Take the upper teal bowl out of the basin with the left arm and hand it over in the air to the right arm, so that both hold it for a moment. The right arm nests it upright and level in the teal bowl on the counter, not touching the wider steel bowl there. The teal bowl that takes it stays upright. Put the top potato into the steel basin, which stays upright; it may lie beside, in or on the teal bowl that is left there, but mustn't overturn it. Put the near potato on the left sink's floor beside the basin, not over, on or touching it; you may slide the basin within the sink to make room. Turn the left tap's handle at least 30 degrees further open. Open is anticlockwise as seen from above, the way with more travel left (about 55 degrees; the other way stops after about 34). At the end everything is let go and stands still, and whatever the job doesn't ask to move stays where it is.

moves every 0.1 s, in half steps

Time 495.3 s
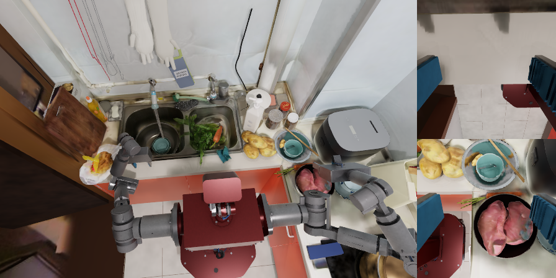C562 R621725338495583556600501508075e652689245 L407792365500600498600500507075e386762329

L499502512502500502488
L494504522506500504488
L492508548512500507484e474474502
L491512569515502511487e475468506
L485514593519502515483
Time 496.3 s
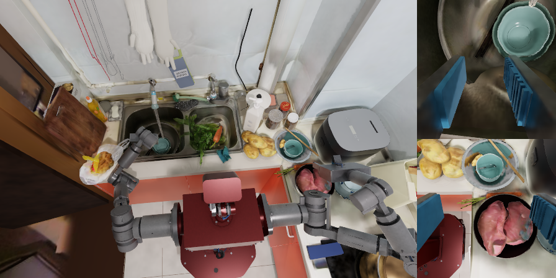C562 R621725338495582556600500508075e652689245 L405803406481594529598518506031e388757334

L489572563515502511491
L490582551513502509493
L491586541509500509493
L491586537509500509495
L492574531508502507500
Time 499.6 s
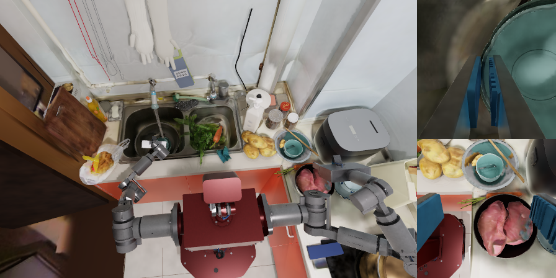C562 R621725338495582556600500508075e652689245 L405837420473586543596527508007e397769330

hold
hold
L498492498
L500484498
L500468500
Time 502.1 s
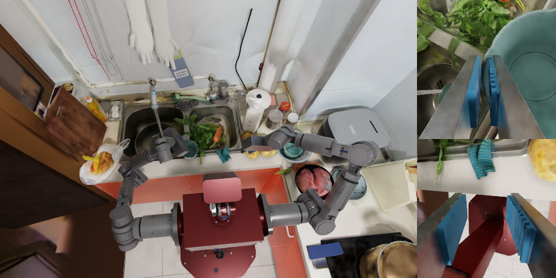C562 R542756368462592513592537511031e612655320 L470777392525586544551527418007e403750343

R401540531481496513494e465556612 L616490475500532498494
R403538531483496511494e468564606 L596490479500528500494
R408538529483496511500 L580492482500522500494e568508505
R422530524485496509500 L553494488500514500494e556516498
R436524519487498509500 L535496491498508498494
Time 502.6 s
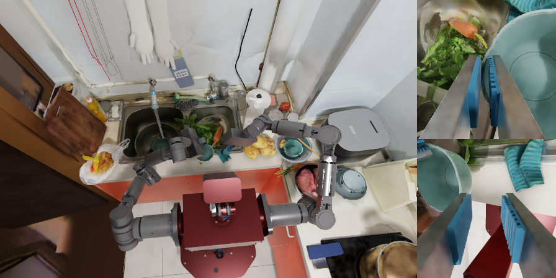C562 R518765376453588500588546509025e602669343 L491775387534586538533527409007e418750345

R457516513491500507500 L516498497
R473510506494500504500 L506500500
R490502503
R498498500 Le508508497
Le508508497
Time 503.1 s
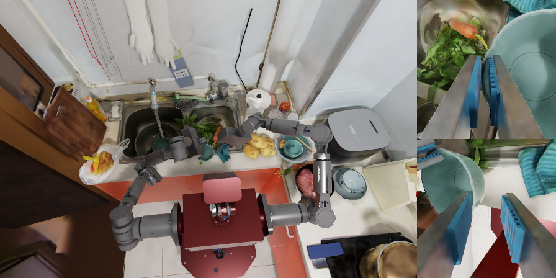C562 R514767378452587497587548508025e598674347 L491775388534586537532527409007e420750345

hold
hold
hold
hold
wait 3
R490508497
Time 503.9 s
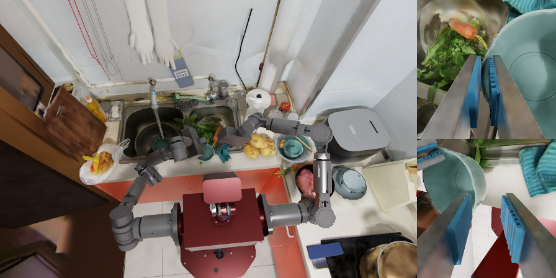C562 R513767378451587497587549508025e598674347 L492775388534586537532527409007e420751345

R482516497
R470526496498500500500
R464534495
R468538494
R474536494
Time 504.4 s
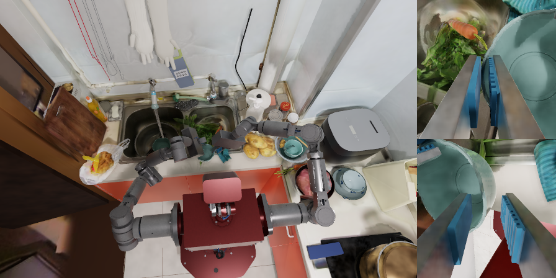C562 R506775376451587496587549507025e592678350 L492775388534586537532527409007e420751345

R482528497
R488520499
R494510500500500500476
R498502500500500500476
R500500500500500500492
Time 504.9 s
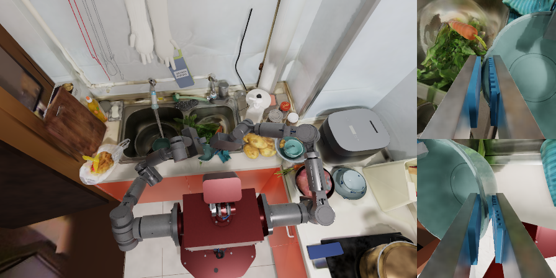C562 R504778376451587495587549507009e589680351 L492774388534586537532527409007e420751345

R500500500498500500492
R500500500500500500492
hold
hold
hold
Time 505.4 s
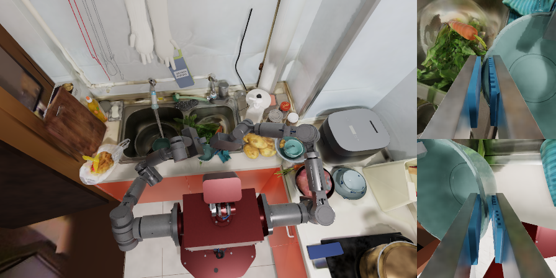C562 R504779376451587495587549507009e589680351 L492774388534586538532527409006e420751345

hold
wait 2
L498500500502500500522
L500500500500500500522
L500500500500500500511
hold
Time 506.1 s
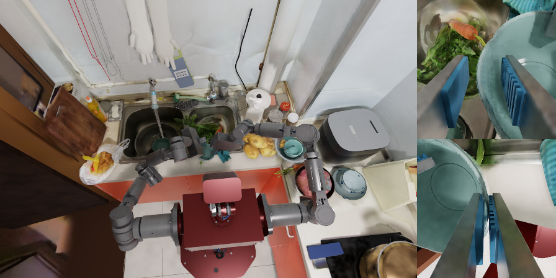C562 R504779376452587495587549507004e589680351 L492775388534586538532527409027e420751345

hold
hold
L498492496
L494484494
L485468491
L475454488502498498500
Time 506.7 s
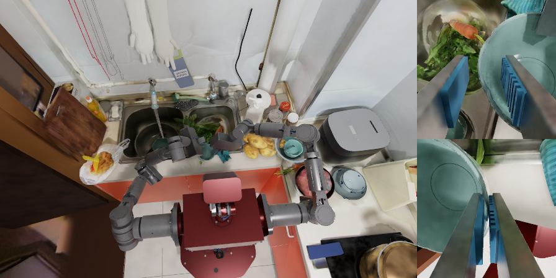C562 R504779376452587495587549507004e589680350 L490770386535586538532527409028e419749346

R514498501499502492497 L458446499506492494490
R528498502499504484497 L443442512509486491490
R548488502500508478497 L427450535513480485489
R570484503498510474497 L416460552517474481492
R588470507498516476497 L407472567520470479492
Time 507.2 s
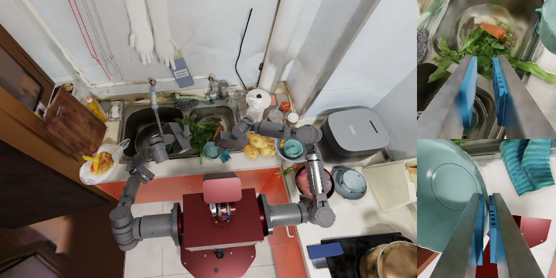C562 R516776377467594497594533500004e589674346 L472757394537576554551532420011e408750344

R604462508500522476497 L404478575520468477494
R612452509499526484497 L404480579520468477491
R614448507500528494497e581456460 L404480579522468478494
R616456505500532500497e594462457 L406480581522466478500
R618466505500534500497 L409482583522466476500
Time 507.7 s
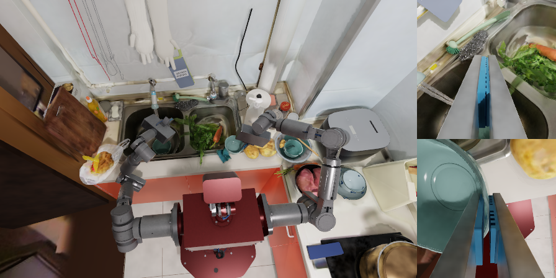C562 R546765378477597503594523475004e604663335 L448750415532555577578531446000e396761335

R622478503500536500497 L417482590524466474500
R622486501502536500497 L421484592524464474500
R626494500502538500497 L426484597524462474500
R626498500500538500497 L432484601526462474500
R626500502500538500497 L436484601526462474500
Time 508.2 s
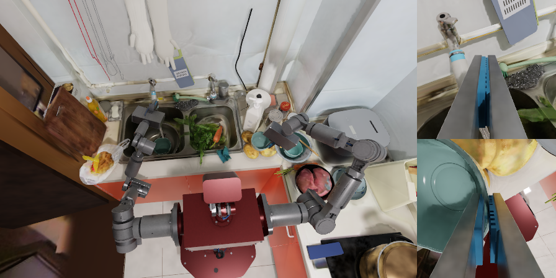C562 R580763379480597511580523445004e623659322 L427746441512529595597517483000e401771329

R622500499500536500497 L438484598524464474500
R614508501500534502497e563512461 L450486580520470477500
R608516502500530502497e556516470 L457490565517476483500
R596526503500526500497 L473490544513484489500
R586532507500524500497 L484494527507490492500
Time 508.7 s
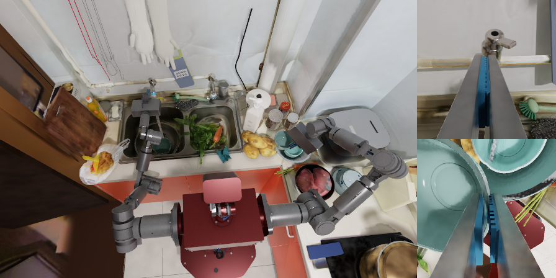C562 R608767379483597515562523425004e636661314 L416744459493515599600502507000e414772331

R566532507500518500497 L493494513504496496500
R552530504500512500497 L498498504
R534522503500508500497
R522514502
R510506501
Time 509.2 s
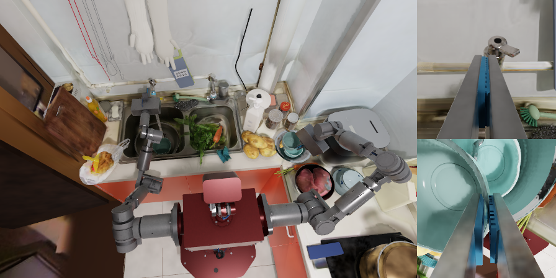C562 R618773380485597517555522420004e640665314 L415743460492513599600500508000e416771332

Le490498501
Le490498501
hold
hold
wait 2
R508506497498508500497 L499504512
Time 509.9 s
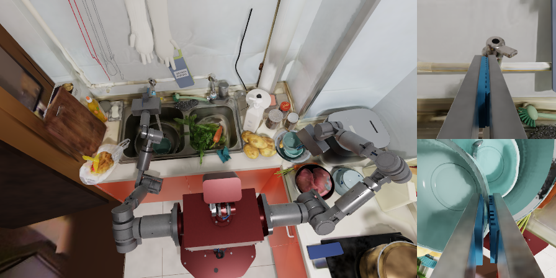C562 R619774380485597517554522419004e641665314 L416743461493513599600500507000e415770333

R519512493496516502497 L498510526
R529522490494520502497 L503506536498498500500
R533528490492522501497 L509502541
R521534494494512502497 L522494530
R506540496 L527492520
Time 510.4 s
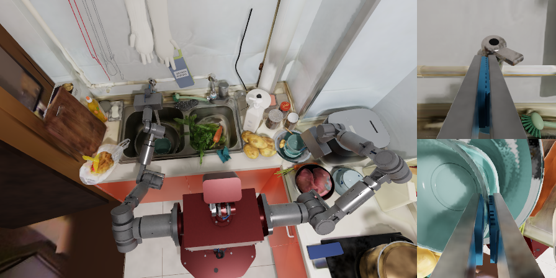C562 R625780379486598515542519411004e642667316 L417745469491514599600500509000e418765337

R500536500 L531492516e505482512
R500528500 L535492515e503482512
R500518498 L529494510
R500512498 L523496508
R500506500500500500521 L512498495
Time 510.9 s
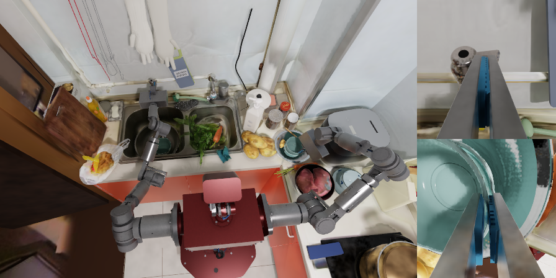C562 R625786379486598514542519411009e642669319 L424743471491514599600500509000e420762339

R500500500500500500521 L503500482
R500500500500500500509 L498502474e473518488
L496504470e469520488
L495504482
L498504496
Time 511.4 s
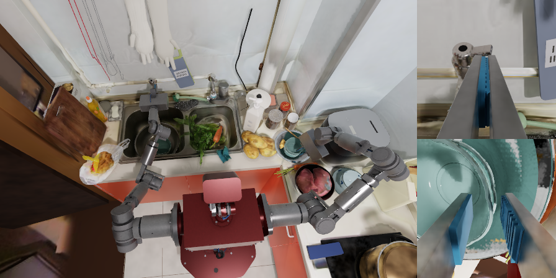C562 R625786379486598514542519411024e642669319 L425742466492514599600500508000e417765337

hold
hold
R502492498 L497502492
R502484498 L491502483
R500472498502496498508 L481506466
R498462498504492496508 L472510452496500500500
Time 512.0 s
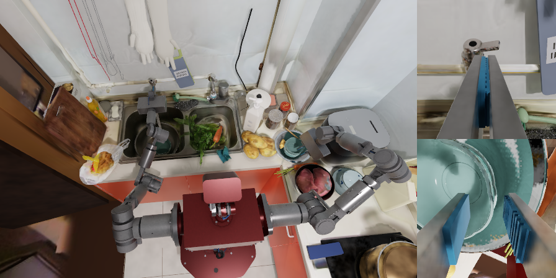C562 R625781379486598515544520412030e642667316 L422743461492514599600500508000e414769334

R490458501511482491511 L461526433486498501500
R482460505517472487509 L454538418480496504500
R469472512523458482512 L451556410469494506500
R459482515528448478509 L451566406459492507500
R452488518532442476512 L451572404453490506500
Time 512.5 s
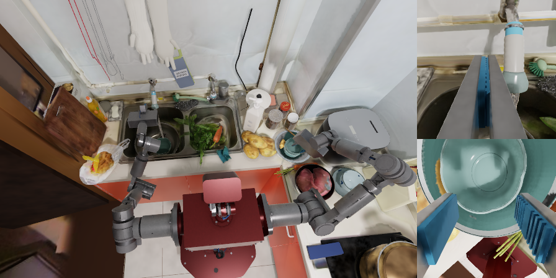C562 R617774380493595531575526438051e633660310 L409756438485540591599507513000e405773328

R450492520534440477509 L451578402451490508500
R448494520532440476512 L451580404449490508500e472484504
R446494520532440474509 L451582406449488508500e473482508
R448494518532438474511 L453586412445488510500
R449496516532438474508 L454592416443488510500
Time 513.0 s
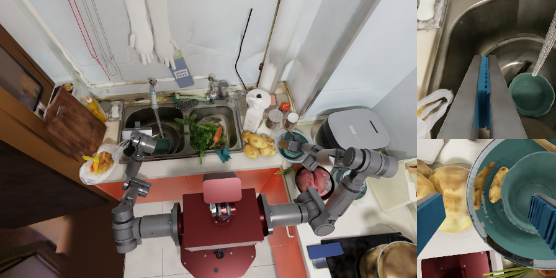C562 R603773386488583554599516497072e607653314 L397779414473576560596523515000e400770330

R449498516530440478500 L456596422441488510500
R451502516525440482500 L456602426437486511500
R451508514519436489500e521522544 L463600437443488510500
R449512510515434493500 L468600445449490508500
R451516508508434497500 L475596456459492507500
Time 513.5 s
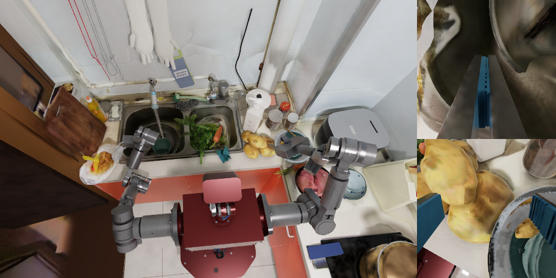C562 R588774389463575555583499556073e601658326 L386806396461591512592538510000e401766333

R451520506502434500500 L481592462467492506500
R461520505500442502500 L490576475480496502500
R470518502498452500500 L495560484490498501500
R480512500498468500500 L497540490494498502500
R486508499500480500500e515512513 L498526494
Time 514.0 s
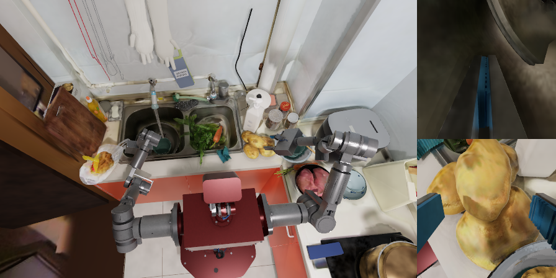C562 R580778390443574535552499586073e609665334 L384822391459591497591541507000e402768332

R494504500500492500500e514504503 L500510498
hold
hold
hold
R494510504 L498512500
R489518507500504500500 L498524500
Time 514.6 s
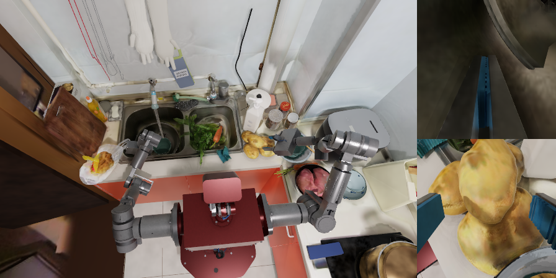C562 R579779390443574534551499586073e610666336 L384824391459591497591541507000e403768332

R483530511 L500538502
R479536512498504502500 L502546504500500498500
R479534512 L515530519505502488500
R481530513 L523512534508502481500
R483522509 L523504544511504483500
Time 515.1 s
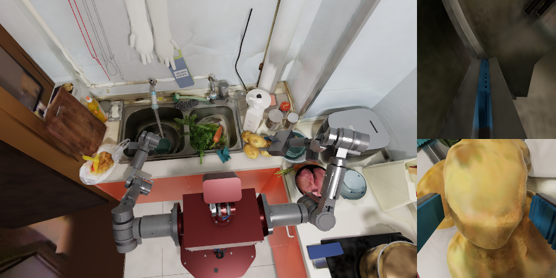C562 R574787393443574535553501585073e609672342 L386832396467594501594533507000e403769332

R487516507 L518500550517504487500
R494508504500500500481 L516500551517506493500
R498502500500500500481 L512500551516506499500
R500500500500500500484 L508500553516504501500
R500500502500500500484 L508500553518504501500
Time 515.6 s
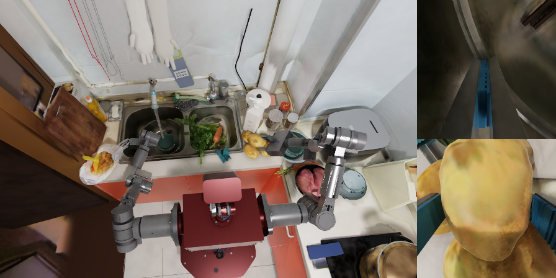C562 R573789394443574535553501585072e608673343 L390832409471594517596529507000e404767333

R500500500500500500484 L507498543514504501500
L504500530510504501500
L501500516
Re490500501 L500500504
Re490500501
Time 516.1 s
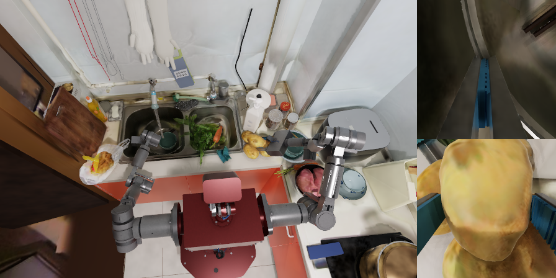C562 R573789394443574535553501585072e608673343 L391832415471593524596529507000e404767333

hold
hold
hold
R500492500 L500490498
R500484500 L498480498
R498470500 L500462494500502500514
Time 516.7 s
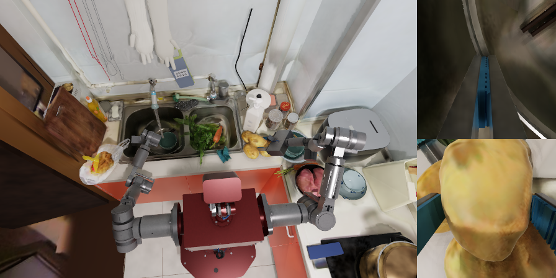C562 R573787394443575535553501585072e607671342 L392829414471593524596528507003e404767333

R494458500 L503448490500504498513
R476454496502494500490 L515428487500512496526
R461454491502490500490 L529414484500520494520
R437466485502482500490 L552408482501532490528
R419476482502478500490 L568406479501542488521
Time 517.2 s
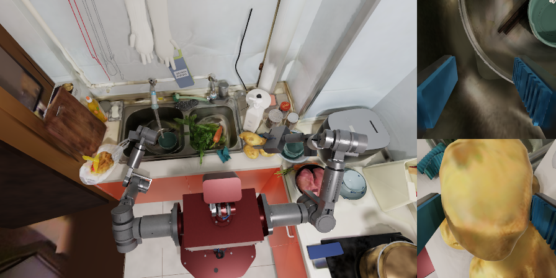C562 R563777391440574530545500589072e601666336 L401808411482594529597522487051e401765334

R402490474500474502490 L580406480501548486526
R390500471500470502490e465506507 L588408481501552484520
R384504471500470502490e463510511 L594412477501554484507
R386504471502470502490 L596418473501552484500
R386504471502470502490 L601428464503552484500
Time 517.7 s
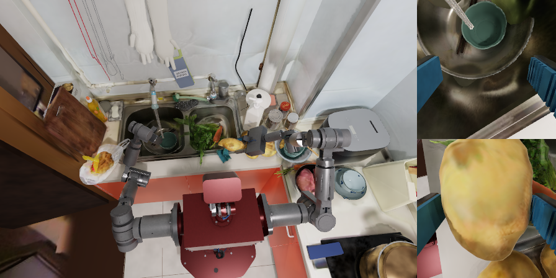C562 R534777384433573514520500598072e590668338 L424785404510594532582510443073e402759338

R386506469500470502490 L606436458503552484500e511478515
R388504469500470500490 L608452450501552486500e515484513
R390504471500470500490 L611460444501552486500
R410504475502476502490e469526516 L615464441501552484500
R427504478502480502490e485522517 L615464439501552484500
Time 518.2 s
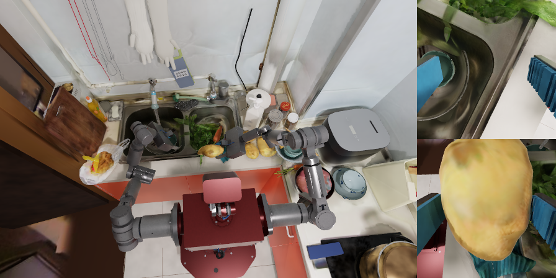C562 R508777377431572497495499600072e577673341 L453773390537590522547502412073e409756341

R451502486500486500490 L611466440501552486500
R469502492500492500490 L607466442501550486500
R485502493 L590472451501540488500
R496502498e513504509 L575476460501534490500
Re519502512 L550484474500524494500e506486506
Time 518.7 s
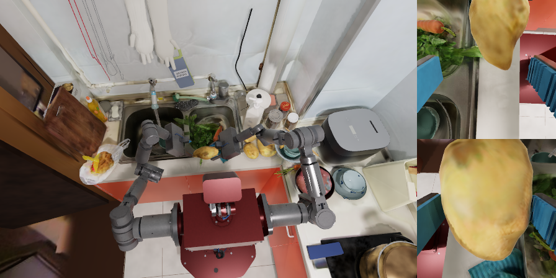C562 R502778376431572494490499599072e576676342 L477766377552585505510500401073e419753343

L531490484500514496500e492488505
L513496493500506498500
hold
hold
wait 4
L504510500
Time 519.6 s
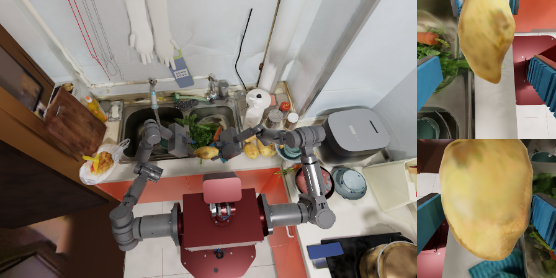C562 R502778376431572494490499599072e577676343 L480765375553585503506500400073e418752344

L508520501502500502500
L514534501
L518544499502498502500
L518544499e489524489
L518538501e487516493
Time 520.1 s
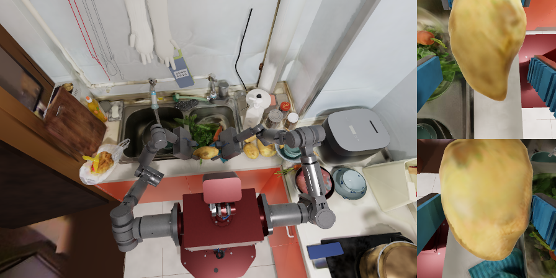C562 R502778376431572494490499599072e577676343 L485774375552585505506502400073e418757342

L516532501
L516528501
L512522501
L510516501
L504508500502500500474
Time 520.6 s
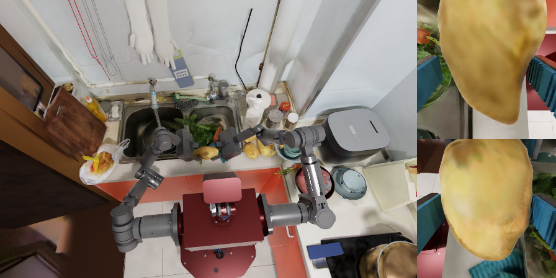C562 R502778376431572494490499600072e577676343 L487780376552586505507502400069e418760340

L502502500502500500474e490498501
L500502500500500502484e490494503
L500500498500500500484
L500500500500500500484
hold
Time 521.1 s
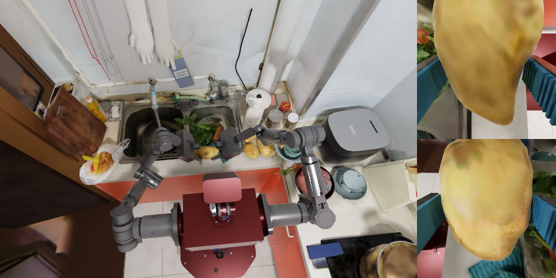C562 R502778376431572494490499600072e577676343 L487780376551586505507502400064e417760340

hold
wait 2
R500498500500500500514
hold
R506492498 L498500502
R514488501 L496500502500498500490
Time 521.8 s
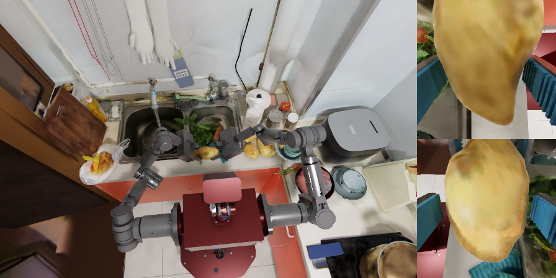C562 R502776376430571494490499599075e578674342 L487781376551586505507502400064e416760340

R530482506498506496500e525482494 L483500513500488500490
R541478509496510494500e529474486 L468502524500478500490
R561480517495522488500 L447506540500464500490
R573482518493532483500 L430506553500454498490
R584494525492544475500 L413508565500444498490e453516482
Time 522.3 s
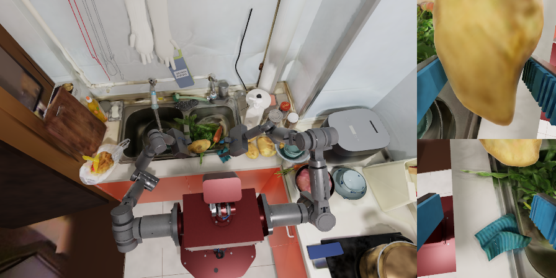C562 R517772379438579503511505599075e581667335 L475782385548585520536501407064e411763338

R588504527488552471500 L402508573500436500490
R590508527488554469500 L398512572500434500490
R594510527488556467500 L400514571502434500490
R592514527488554467500e460498471 L405530565502434500490
R588516527486552469500e467508487 L411544559500436498490
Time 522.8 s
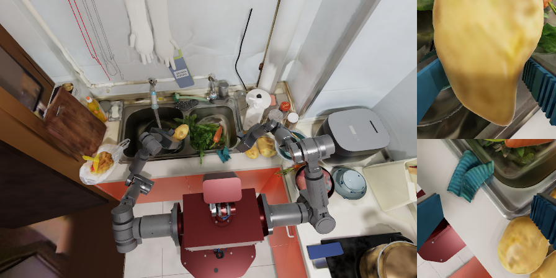C562 R541775386469594516561507579075e572663324 L450787404528585545583501445064e404768333

R576524526490544475500 L418564550500436498490
R567532521492534477500 L424578544500436500490
R549534516493524485500 L435588539500442500490
R535534515497514490500e518512531 L443594536500448500490
R519528510498506496500e532502529 L455592533500460500490
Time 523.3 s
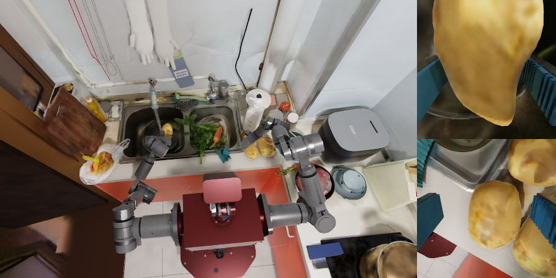C562 R554783391487598516579501562075e568668328 L431809415502585552600501496064e407777325

R509518509 L467586532500470500490
R504510504 L480568527500482500490
L490554521500492500490
Re522492506 L497534516
Re526492506 L497520508
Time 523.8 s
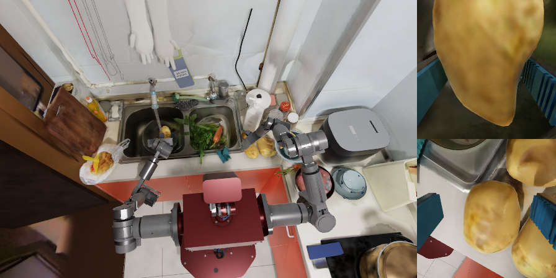C562 R555785391487598515578501562075e571668331 L427824421496585552600501507064e410780323

L498508504
hold
hold
hold
hold
